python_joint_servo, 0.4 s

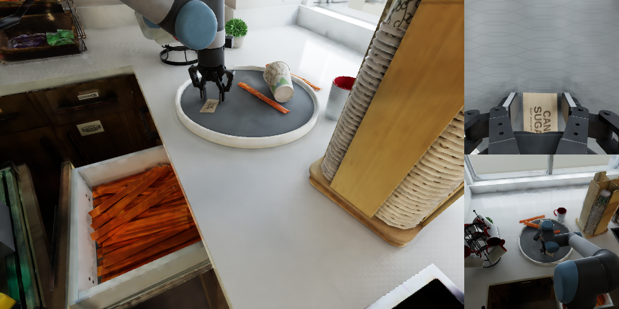R joints -190 -57 96 -129 -90 -47, 651 18 39, 0 0 -100, 60 -80 0, 46. Camera 284 -514 405, 47 55 -69, 77 -63 2
arm.servo_j([-3.320, -0.997, 1.668, -2.243, -1.572, -0.822])
arm.gripper.move(0.046)

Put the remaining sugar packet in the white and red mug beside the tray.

arm.servo_j([-3.320, -0.992, 1.668, -2.248, -1.572, -0.822])
